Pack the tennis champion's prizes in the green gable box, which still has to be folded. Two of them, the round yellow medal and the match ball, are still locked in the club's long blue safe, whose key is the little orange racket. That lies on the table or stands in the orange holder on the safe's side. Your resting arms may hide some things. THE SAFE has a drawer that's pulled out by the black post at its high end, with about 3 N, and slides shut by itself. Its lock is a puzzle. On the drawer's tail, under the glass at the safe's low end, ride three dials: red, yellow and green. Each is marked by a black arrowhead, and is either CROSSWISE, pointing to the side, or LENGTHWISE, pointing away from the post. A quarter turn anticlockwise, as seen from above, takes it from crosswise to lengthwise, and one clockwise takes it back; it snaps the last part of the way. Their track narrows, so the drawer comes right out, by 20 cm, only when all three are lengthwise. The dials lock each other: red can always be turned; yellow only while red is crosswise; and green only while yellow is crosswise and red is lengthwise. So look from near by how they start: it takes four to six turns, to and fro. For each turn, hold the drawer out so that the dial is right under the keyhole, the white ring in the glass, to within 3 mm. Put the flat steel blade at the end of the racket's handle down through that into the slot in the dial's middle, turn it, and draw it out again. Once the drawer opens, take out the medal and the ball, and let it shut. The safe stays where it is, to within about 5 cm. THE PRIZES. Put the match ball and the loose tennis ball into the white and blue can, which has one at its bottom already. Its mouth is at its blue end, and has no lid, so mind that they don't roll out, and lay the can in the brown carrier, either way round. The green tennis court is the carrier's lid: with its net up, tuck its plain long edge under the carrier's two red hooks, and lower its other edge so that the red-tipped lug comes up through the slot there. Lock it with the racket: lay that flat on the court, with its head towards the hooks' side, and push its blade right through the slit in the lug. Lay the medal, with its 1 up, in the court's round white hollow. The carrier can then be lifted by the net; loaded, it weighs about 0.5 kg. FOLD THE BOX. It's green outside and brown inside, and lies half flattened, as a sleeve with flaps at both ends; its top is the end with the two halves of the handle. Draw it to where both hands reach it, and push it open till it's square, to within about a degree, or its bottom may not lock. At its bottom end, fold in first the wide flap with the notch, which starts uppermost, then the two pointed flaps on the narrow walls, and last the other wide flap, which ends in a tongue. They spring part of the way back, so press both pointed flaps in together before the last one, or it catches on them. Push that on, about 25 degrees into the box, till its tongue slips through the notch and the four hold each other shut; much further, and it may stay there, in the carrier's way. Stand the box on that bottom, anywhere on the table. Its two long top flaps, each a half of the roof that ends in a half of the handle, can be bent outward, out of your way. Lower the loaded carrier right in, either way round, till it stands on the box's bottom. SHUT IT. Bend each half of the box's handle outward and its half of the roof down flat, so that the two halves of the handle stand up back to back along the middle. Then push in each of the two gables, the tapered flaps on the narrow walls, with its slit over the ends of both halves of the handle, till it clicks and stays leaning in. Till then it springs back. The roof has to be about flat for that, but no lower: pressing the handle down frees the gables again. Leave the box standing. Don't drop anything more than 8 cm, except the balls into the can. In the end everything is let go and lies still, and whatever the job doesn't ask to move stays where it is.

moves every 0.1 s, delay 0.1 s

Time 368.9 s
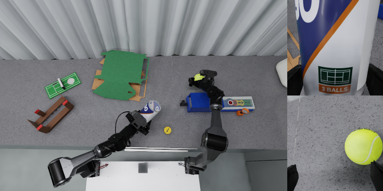C568 R583741375485573567597524497092 L500729313550555566572515433074

R516493499502501496500
R514491498502501496500
R512490498502501496500
R512491498502501496500
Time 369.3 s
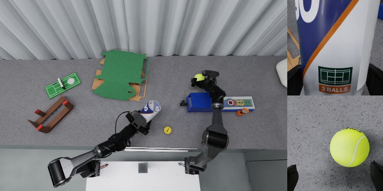C568 R588745376487574566597522494092 L500729313550555566572515433074

R512490498502501496500
R512490498502500496500
R512490497502500496500
R512489497502500496500
